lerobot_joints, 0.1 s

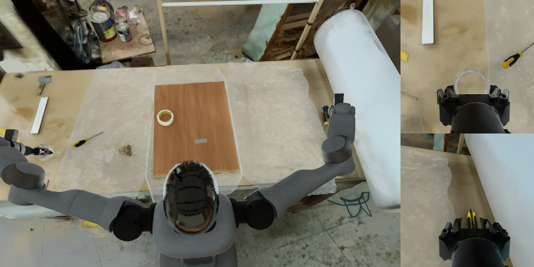R joints -130 -30 49 44 107 -22 -15, 603 -815 108, 61 -34 -72, -22 -94 26, 46. L joints 109 23 -14 -40 -91 25 60, 422 790 84, 35 -4 -94, -6 -100 2, 81. Camera -144 -11 1209, 49 -3 -87, -6 -100 0
{"right_j1.pos": -130.1, "right_j2.pos": -29.6, "right_j3.pos": 48.8, "right_j4.pos": 44.3, "right_j5.pos": 106.9, "right_j6.pos": -21.6, "right_j7.pos": -15.0, "right_grip.pos": 45, "left_j1.pos": 109.1, "left_j2.pos": 23.3, "left_j3.pos": -14.5, "left_j4.pos": -39.7, "left_j5.pos": -91.0, "left_j6.pos": 24.9, "left_j7.pos": 60.2, "left_grip.pos": 79}

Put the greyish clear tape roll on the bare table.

{"right_j1.pos": -130.1, "right_j2.pos": -29.6, "right_j3.pos": 48.8, "right_j4.pos": 44.3, "right_j5.pos": 106.9, "right_j6.pos": -21.6, "right_j7.pos": -15.0, "right_grip.pos": 44, "left_j1.pos": 108.1, "left_j2.pos": 21.2, "left_j3.pos": -11.9, "left_j4.pos": -36.5, "left_j5.pos": -90.8, "left_j6.pos": 25.1, "left_j7.pos": 60.8, "left_grip.pos": 39}
